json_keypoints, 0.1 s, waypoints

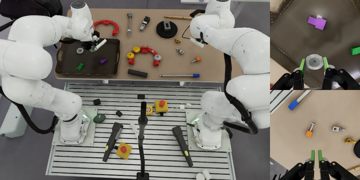R 412 -342 150, 7 -5 -100, 55 83 0, 12. L 422 314 64, 0 0 -100, -82 57 0, 45. Camera -313 9 1073, 41 2 -91, 4 -100 -1
{"right": {"points": [403.6, -336.5, 269.7, 403.0, -355.5, 150.1, 420.9, -328.6, 150.1]}, "left": {"points": [421.7, 314.5, 184.5, 394.9, 333.0, 64.4, 448.7, 295.7, 64.6]}}

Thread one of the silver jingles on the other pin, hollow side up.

{"right": {"points": [402.9, -336.6, 269.8, 402.9, -355.7, 150.3, 420.7, -328.8, 150.3]}, "left": {"points": [427.7, 232.6, 200.5, 416.0, 239.8, 80.6, 437.6, 226.5, 80.4]}}
